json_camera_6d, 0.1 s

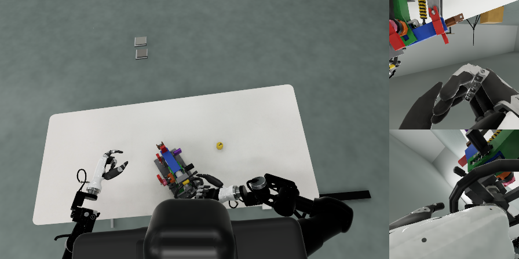R 1 191 1027, -70 -60 38, -47 79 39, 30, tips -36 121 221, -30 167 204, -40 120 159, -60 125 150, -80 130 142. L -283 113 1069, 85 -48 22, -53 -79 32, 41, tips 36 116 225, 30 173 207, 41 123 159, 61 128 151, 82 135 145. Camera 1224, -2 -41 -91
{"right": {"position": [0.001, 0.191, 1.027], "rotation": [0.535, -0.101, 0.839, -0.467, 0.792, 0.393], "gripper": 0.030, "thumb": [-0.036, 0.121, 0.221], "index": [-0.030, 0.167, 0.204], "middle": [-0.040, 0.120, 0.159], "ring": [-0.060, 0.125, 0.150], "little": [-0.080, 0.130, 0.142]}, "left": {"position": [-0.283, 0.113, 1.069], "rotation": [-0.016, 0.385, 0.923, -0.526, -0.788, 0.320], "gripper": 0.041, "thumb": [0.036, 0.116, 0.225], "index": [0.030, 0.173, 0.207], "middle": [0.041, 0.123, 0.159], "ring": [0.061, 0.128, 0.151], "little": [0.082, 0.135, 0.145]}}

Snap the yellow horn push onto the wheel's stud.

{"right": {"position": [0.007, 0.192, 1.018], "rotation": [0.535, -0.102, 0.839, -0.465, 0.793, 0.393], "gripper": 0.035, "thumb": [-0.036, 0.121, 0.221], "index": [-0.030, 0.167, 0.204], "middle": [-0.040, 0.120, 0.159], "ring": [-0.060, 0.125, 0.150], "little": [-0.080, 0.130, 0.142]}, "left": {"position": [-0.283, 0.113, 1.069], "rotation": [-0.016, 0.385, 0.923, -0.526, -0.788, 0.320], "gripper": 0.044, "thumb": [0.036, 0.116, 0.225], "index": [0.030, 0.173, 0.207], "middle": [0.041, 0.123, 0.159], "ring": [0.061, 0.128, 0.151], "little": [0.082, 0.135, 0.145]}}
